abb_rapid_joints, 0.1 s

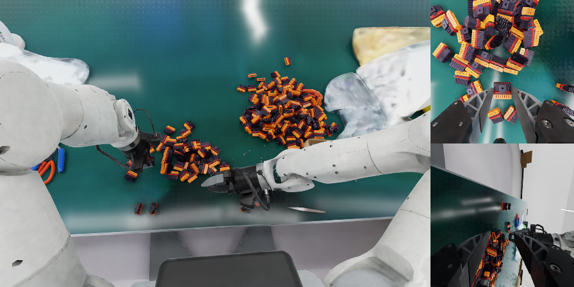R joints -152 51 110 -120 -23 -10 -34, 288 18 82, 0 91 -41, 1 41 91, 44. L joints 132 86 -86 -104 -95 -3 -32, 393 219 52, 1 -11 -99, -99 -15 1, 32. Camera 85 10 713, 48 -3 -88, -6 -100 0
T_ROB_R: MoveAbsJ [-152.4,51.3,109.8,-120.0,-22.7,-10.1,-33.6], vmax, fine, tool0;
T_ROB_R: g_MoveTo 44.1;
T_ROB_L: MoveAbsJ [131.9,85.6,-85.7,-103.9,-95.0,-3.3,-32.5], vmax, fine, tool0;
T_ROB_L: g_MoveTo 32.0;

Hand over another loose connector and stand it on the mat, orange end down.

T_ROB_R: g_MoveTo 44.3;
T_ROB_L: MoveAbsJ [130.2,79.7,-83.6,-103.9,-90.1,-12.5,-34.6], vmax, fine, tool0;
T_ROB_L: g_MoveTo 22.1;
